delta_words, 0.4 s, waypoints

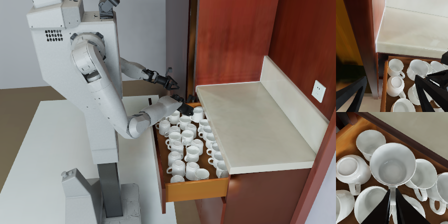R 158 1210 1742, 54 75 38, 65 -9 -75, 9. L 60 1080 1900, 91 40 6, 13 -14 -98, 80. Base. Camera 1342, 0 56 83, 100 0 0

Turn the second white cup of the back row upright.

R right 24 down 5 away 15 tipaway 4 cw 6 tipleft 1 close 9 L right 0 tipaway 0 open 1 B500500500
